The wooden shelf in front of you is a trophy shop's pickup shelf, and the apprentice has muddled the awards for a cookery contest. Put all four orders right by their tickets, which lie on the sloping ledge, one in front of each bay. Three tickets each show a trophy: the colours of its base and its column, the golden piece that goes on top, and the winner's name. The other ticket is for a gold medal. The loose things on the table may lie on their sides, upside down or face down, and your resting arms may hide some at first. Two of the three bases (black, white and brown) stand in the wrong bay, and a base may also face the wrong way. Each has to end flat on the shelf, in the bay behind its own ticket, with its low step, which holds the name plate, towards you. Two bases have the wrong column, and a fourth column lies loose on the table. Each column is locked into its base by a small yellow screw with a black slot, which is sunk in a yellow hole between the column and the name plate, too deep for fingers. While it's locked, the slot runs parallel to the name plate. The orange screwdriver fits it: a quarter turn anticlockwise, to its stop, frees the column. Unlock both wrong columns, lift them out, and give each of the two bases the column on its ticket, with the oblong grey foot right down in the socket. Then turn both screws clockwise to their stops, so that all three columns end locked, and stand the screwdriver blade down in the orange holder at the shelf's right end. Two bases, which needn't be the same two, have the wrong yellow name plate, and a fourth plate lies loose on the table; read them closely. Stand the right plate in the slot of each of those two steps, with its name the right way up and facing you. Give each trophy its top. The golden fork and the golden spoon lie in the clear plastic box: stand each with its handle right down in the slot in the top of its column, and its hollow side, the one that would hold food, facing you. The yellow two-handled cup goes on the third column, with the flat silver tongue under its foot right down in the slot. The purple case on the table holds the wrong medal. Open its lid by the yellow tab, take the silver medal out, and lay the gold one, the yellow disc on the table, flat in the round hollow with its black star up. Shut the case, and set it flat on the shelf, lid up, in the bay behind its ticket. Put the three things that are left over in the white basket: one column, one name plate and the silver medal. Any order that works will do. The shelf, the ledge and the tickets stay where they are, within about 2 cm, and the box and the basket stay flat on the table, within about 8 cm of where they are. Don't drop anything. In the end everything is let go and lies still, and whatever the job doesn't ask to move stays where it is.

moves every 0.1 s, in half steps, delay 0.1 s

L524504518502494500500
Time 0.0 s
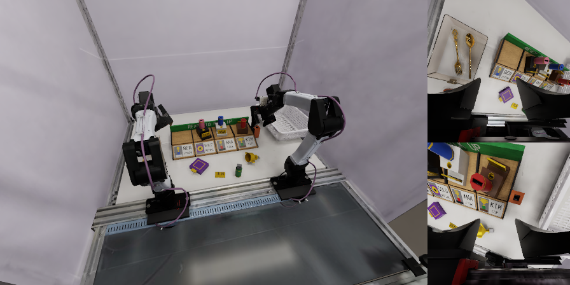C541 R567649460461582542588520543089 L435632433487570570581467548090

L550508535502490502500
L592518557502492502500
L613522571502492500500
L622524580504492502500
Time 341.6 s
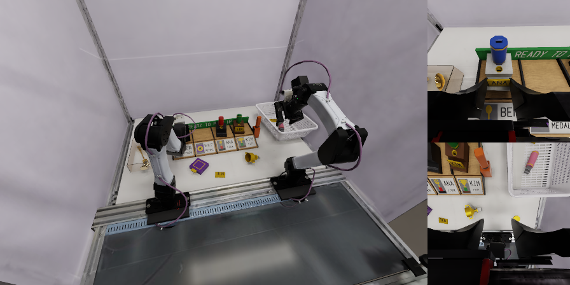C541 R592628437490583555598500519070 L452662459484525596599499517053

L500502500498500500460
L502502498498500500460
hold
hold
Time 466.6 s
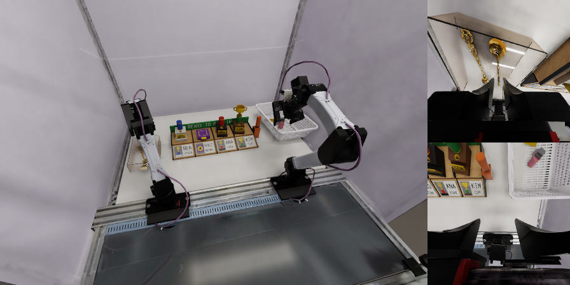C541 R591628438488582556598501519088 L407670441499600505589499545022

R503502492 L498496504
R502502496 L498496504
L498498504
hold
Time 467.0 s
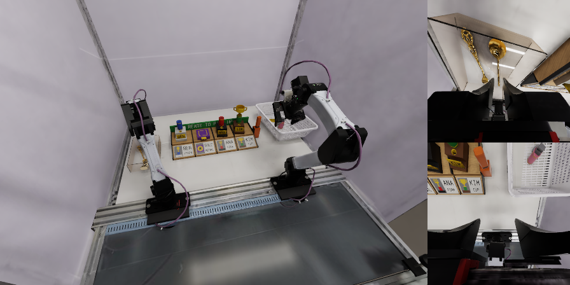C541 R592628436490583554598500519088 L407670441499600505589499545022

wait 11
L500522504502500502500
L499544508
L501562506
L504574498
L507572491496498498500
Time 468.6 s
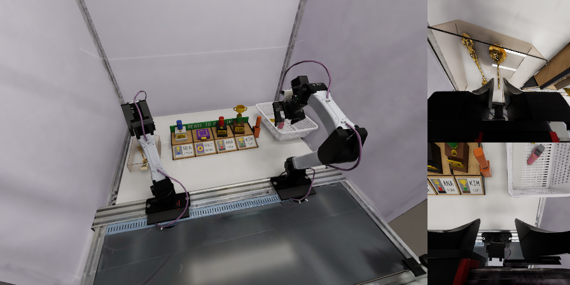C541 R592628437490583555598500519088 L407673442498600507589499545022

L507562491
L506542495
L506528495
L506520495
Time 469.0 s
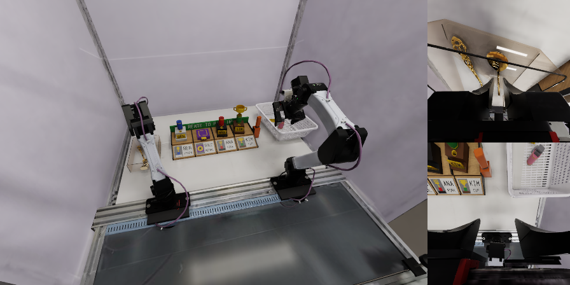C541 R592628437490583555598500519088 L407680442498600506589499545022

L507518491
L507518489
L509518487494498499500
L507516489494498499500
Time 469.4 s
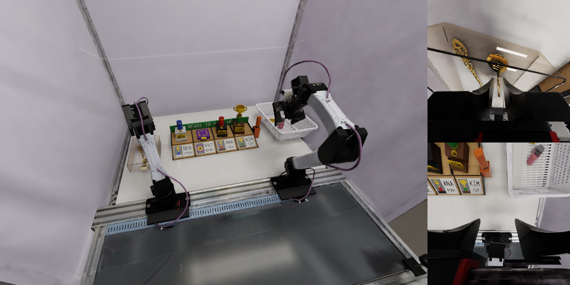C541 R592628437490583555598500519088 L407681441498600506589499545022

L505510493
L502506496
L502502498
L502502498
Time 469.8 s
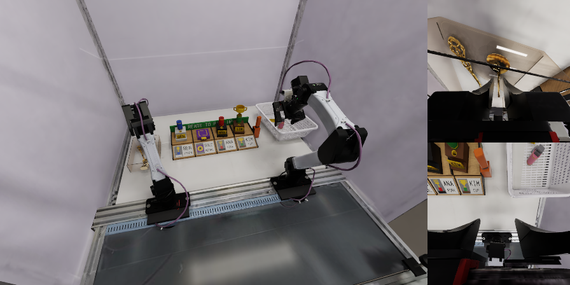C541 R592628437490583555598500519088 L407682441498600505589499546022

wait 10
L500502498500502500478
L500502498500500500478
L498502498500500500486
L498502498
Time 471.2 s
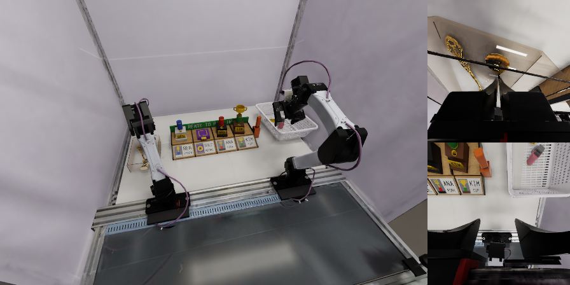C541 R592628437490583555598500519088 L408682441499600505589499546004

L498502498
L498502498
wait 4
R471498515509500507500 L503478492496502498497
R443496532518498516500 L505454485494502497497
R396498546527492526500 L503432486494500499497
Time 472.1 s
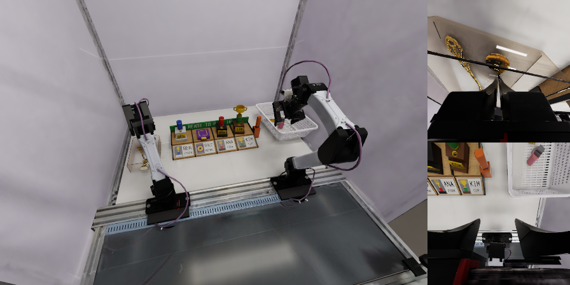C541 R591627437488582556598501520088 L408682441499600504589499546004

R367508555531488531500 L501410490
R343518556531482533500 L495392509506502503497
R331516561532482537500 L496382517511502505497
R326512565536482539500 L503368526521506512497
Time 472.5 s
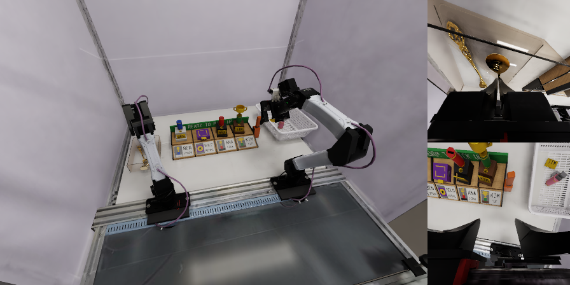C541 R567628443467570563593511536088 L408675439500600498589500546004

R322510568536482541500 L509352533532508519497
R322510566536482543500 L523324546549512529497
R319502564539482544500 L536302563562518536497
R319500562539480544500 L551292585582518538497
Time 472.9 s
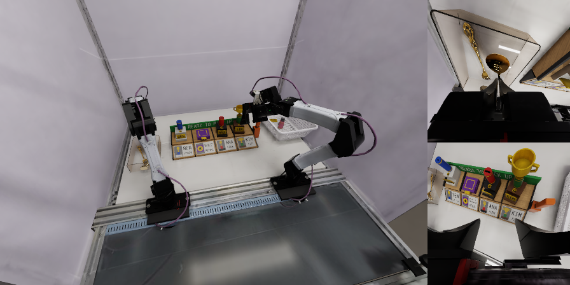C541 R540633449447555565584520551088 L411659442492599510591503541004

R319498556539478544500 L560294599598516539497
R322500552539478544500 L568312602612512535497
R326500545539478544500 L576324601618510533497
R331502539536476543500 L580328601624510530497
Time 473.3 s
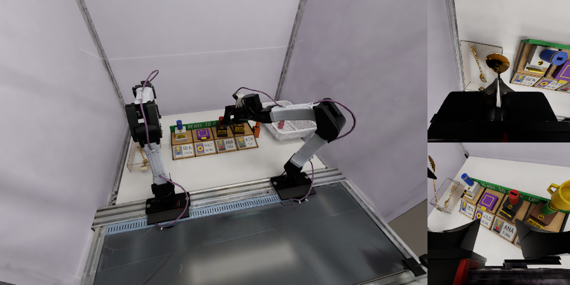C541 R514638457432536564573525563088 L423638451480585549595504532004

R335500534534474543500 L581318607629512528497
R341488534534474541500 L578312601629510526497
R343472533536474541500 L576302595629510522497
R362464528534476537500 L570306582622508518497
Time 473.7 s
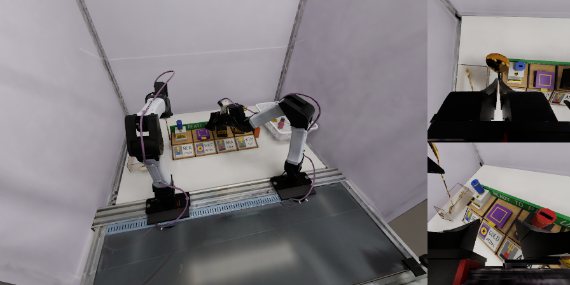C541 R494647462423524559564527572088 L436629460478558579597503525004

R381470520529478531500 L565310568616508515497
R415478510522484524500 L551332551600506512497
R438482504518488518500 L542348538587506510497
R455486496515490513500 L525376526569504505497
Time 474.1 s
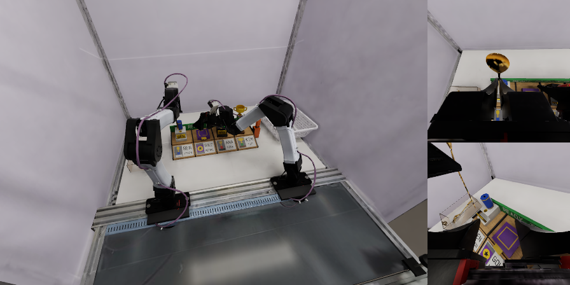C541 R478646467417508554555527579088 L447620469481524595598502519004

R463486496513492511500 L514408517553502503497
R465490495511492509500 L507434509538500500497
R465496495511492507500 L505450508530500501497
R473500495509494505500 L505446506526502499497
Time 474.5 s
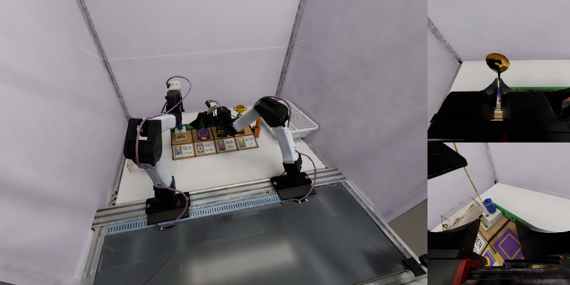C541 R473645468415503553551526582088 L449618471481510598598502518004

R481500492506494503500 L505436506526502499497
R487498489506496503500 L504430504526502499497
R489496489506496503500 L504428504526502499497
R489496489506496503500 L504432504524502500497
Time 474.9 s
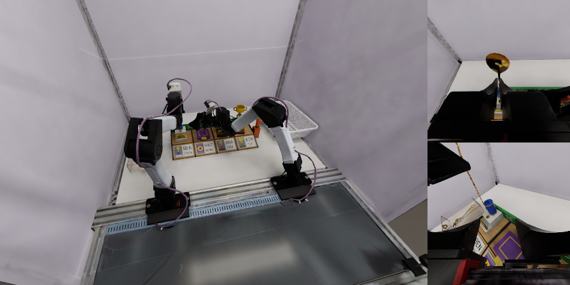C541 R472645469414501552550526583088 L449619471481509598598502519004

R489500489 L504432504524502500497
R491502491 L504436502522502498497
R493502495 L504442502520502498497
L502448500518502498497
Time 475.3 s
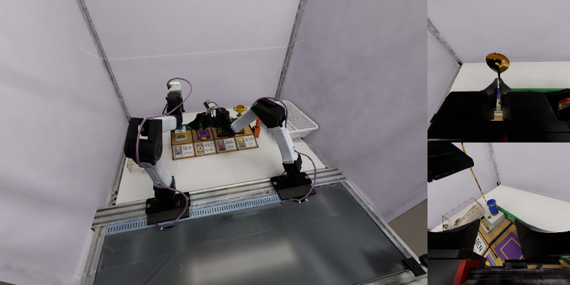C541 R470645467414499550549524584088 L450617472482506598598502518004

L502452500514502499497
L502462500512502499497
L502476500506500499497
L500494502
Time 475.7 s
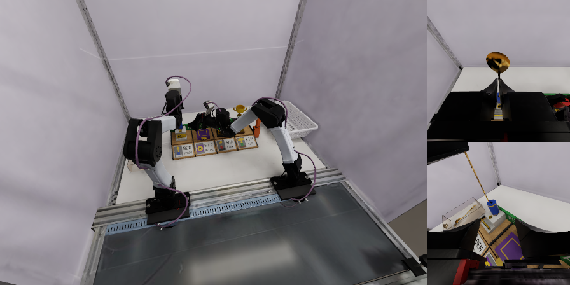C541 R470645467413498550548524584088 L450610471482498598598500518004

L500510502
L500516502492500501497
L500518500492500501497
L500518500492500501497
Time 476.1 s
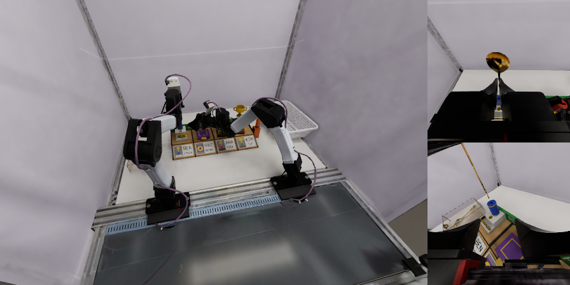C541 R470645467413498550548524584088 L450608472482496598598499518004

L500518500494500501497
L500514500
L500510500
L500508500
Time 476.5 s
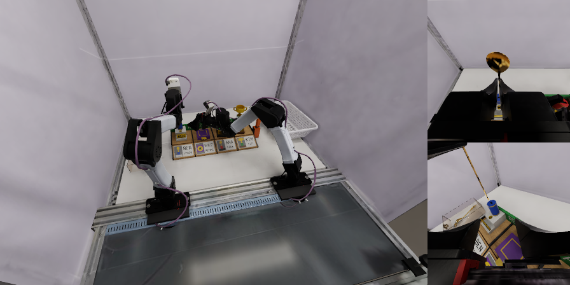C541 R470645467413498550548524584088 L450610472482498598598500518004

L500508500
L500506502
L500506502
L500506500
L498510502
L494514503
L494516503
L494520503502500502497
L496522504
L498522502
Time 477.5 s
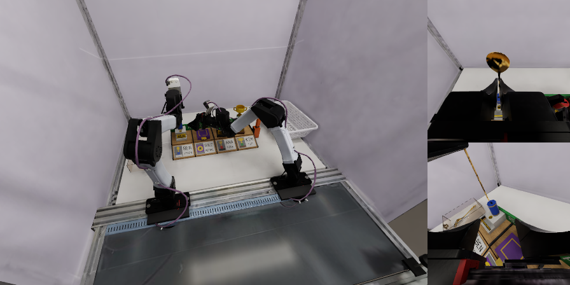C541 R470645467413498550548524584088 L450611472482498598598500518004

L498522502
L498520502
L498522500
L498526502
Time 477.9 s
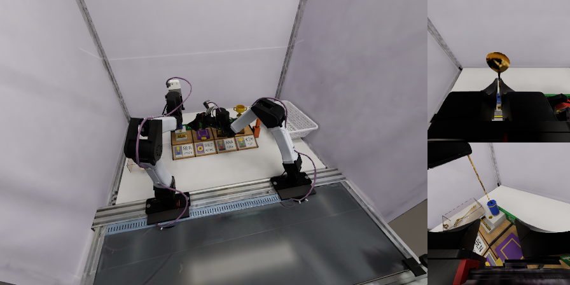C541 R470645467413498550548524584088 L450613472482498598598500518004

L498532500
L498534500
L498542500
L498550500
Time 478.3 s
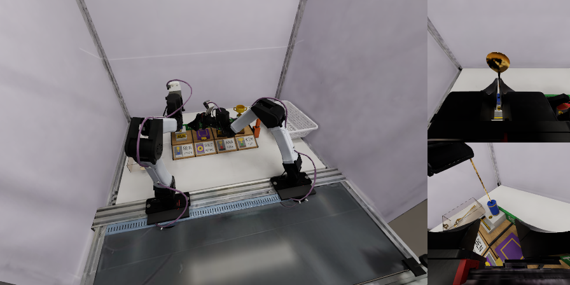C541 R470645467413499550548524584088 L450614472482496598598500518004

L500560500
L502556500
L502542500
L500534500
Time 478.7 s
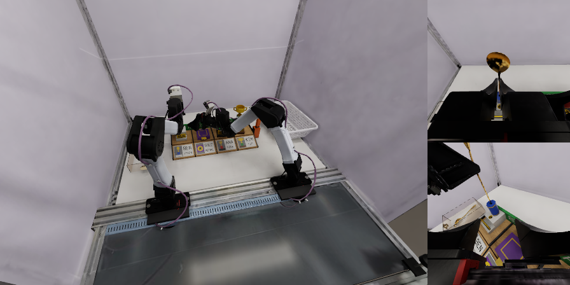C541 R470645467413499550548524584088 L450621473482498598598501518004

L498526498
L498518498
L500512496
L500508496
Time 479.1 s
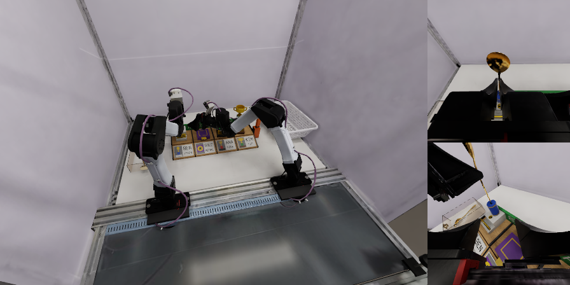C541 R470645467413499550548524584088 L450624473482498598598501518004

L500510496
L500510498
L500510498
L502508500
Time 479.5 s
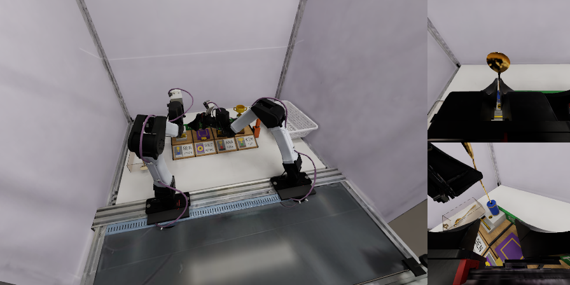C541 R470645467413499550548524584088 L450624472482497598598501518004

L502506500
L502504500
L502504500
L502504500
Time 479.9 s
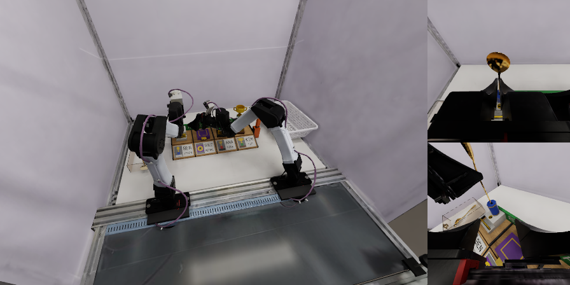C541 R470645467413499550548524584088 L450624472482497598598501518004

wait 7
R526506497493506493500 L502502500500502500519
R552510497487512485500 L502502500500502500519
R593510485480518476500 L500502500500502500517
R626500472475522472500 L494498501
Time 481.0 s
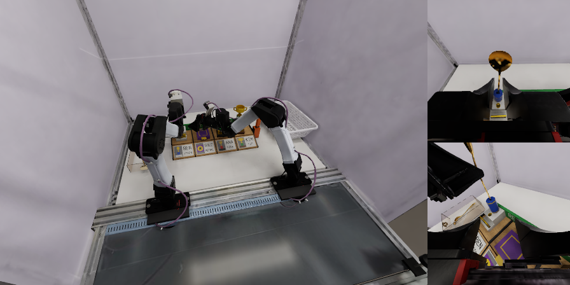C541 R473648466414504551550524583088 L451625472484497599599499516021

R654484467473528470500 L495502474500494502500
R665484462471530469500 L497506448498494502500
R674500455466530463500 L495524426488494499500
R684518450464532457500 L488524421482494496500
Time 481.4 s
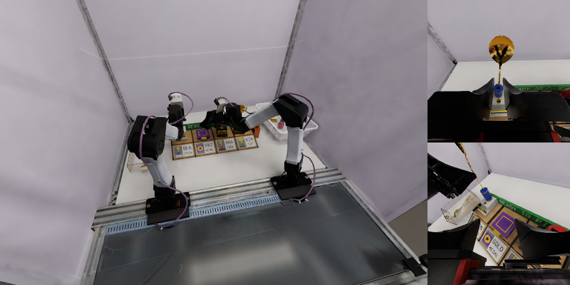C541 R492641461421519558561526575088 L451629469485501599599500515022

R692530445459532454500 L466540423465492489500
R697536441457532452500 L442574425446490485500
R699536438457532452500 L418602420428486481500
R701540434457530450500 L399618413417482476500
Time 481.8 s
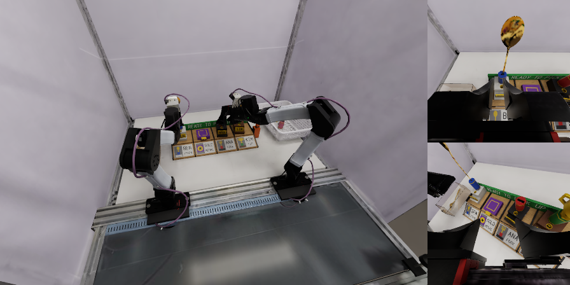C541 R521634455434539565575525561088 L444635456481518596598497520022

R700542428455530450500 L397616410413482472500
R696536427455528450500 L399600409415484470500
R690520429457526452500 L399592409417484470500
R686504430461522456500 L399598407415484468500
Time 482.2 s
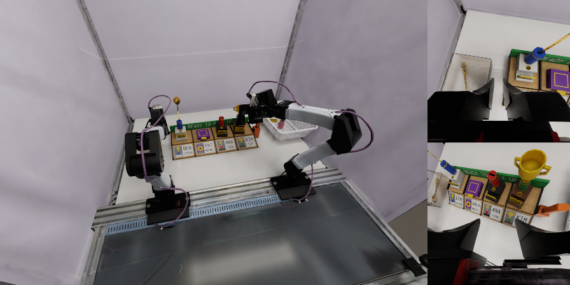C541 R545634449451558565586521546088 L427648446474552581594494534022

R678498432466520457500 L407598411417488470500
R668498431466516459500 L413586414423490471500
R644500436468514465500 L427566429438492478500
R627500441471510469500 L438550442448494481500
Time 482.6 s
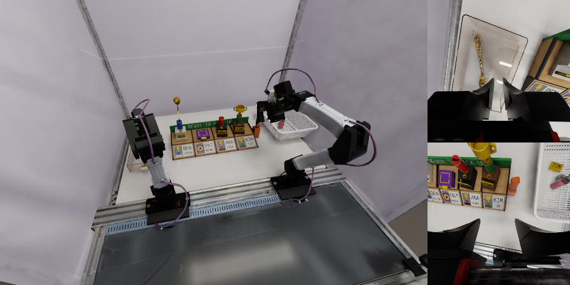C541 R572629444473572564595511528088 L409664434477582552588495548022

R594504451476506476500 L456530456461498488500
R570502459480504482500 L465518469471502491500
R545502467485500487500 L476506476480502496500
R533504473487498491500 L478502482484502498500
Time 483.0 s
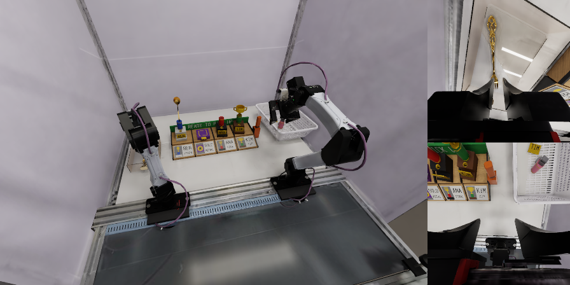C541 R587627440486579559598503519088 L402671429482592535585497553022

R528504479489498493500 L485496487488504499500
R527506483489500493500 L487492491492504501500
R517506486491498495500 L491488493494504503500
R507506487494496497500 L493488495494504503500
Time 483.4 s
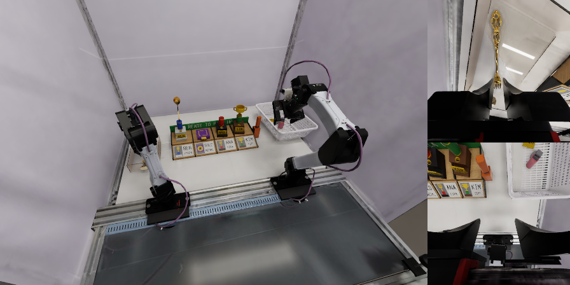C541 R592627438490581557599501517088 L401672427484594531585497553022

R503508488494496497500 L493488495496504502500
R501506490494496499500 L491486495496504502500
R501506490494498499500 L492488497
R501506492 L494492497
